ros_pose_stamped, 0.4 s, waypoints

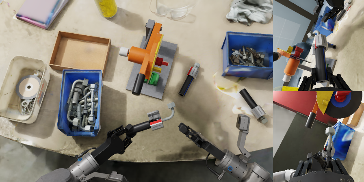R 335 -129 178, 55 82 18, 43 -9 -90, 31. L 336 26 136, 64 -76 -7, -45 -30 -84, 25. Camera 118 9 1100, 34 0 -94, 0 -100 0
right_pose: {position: {x: 0.3351, y: -0.1288, z: 0.1776}, orientation: {x: -0.637, y: 0.056, z: -0.371, w: 0.674}}
right_gripper: {position: 0.0312}
left_pose: {position: {x: 0.3362, y: 0.0259, z: 0.1362}, orientation: {x: -0.433, y: 0.590, z: -0.680, w: 0.045}}
left_gripper: {position: 0.0249}

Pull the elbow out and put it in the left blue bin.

right_pose: {position: {x: 0.3375, y: -0.1294, z: 0.1791}, orientation: {x: -0.635, y: 0.056, z: -0.372, w: 0.674}}
right_gripper: {position: 0.0320}
left_pose: {position: {x: 0.3309, y: 0.0206, z: 0.1577}, orientation: {x: -0.369, y: 0.606, z: -0.700, w: 0.080}}
left_gripper: {position: 0.0000}
